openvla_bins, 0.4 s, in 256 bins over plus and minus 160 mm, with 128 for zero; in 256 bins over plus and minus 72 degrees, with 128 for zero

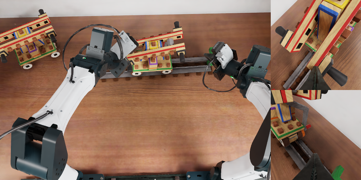R 267 -126 831, -60 -49 63, 64 -77 1, 0. L -41 -115 810, 41 -21 89, 68 72 -14, 0. Camera 898, -1 -35 -94

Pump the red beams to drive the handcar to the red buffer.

119 105 101 120 132 122 0 125 118 94 127 128 128 0
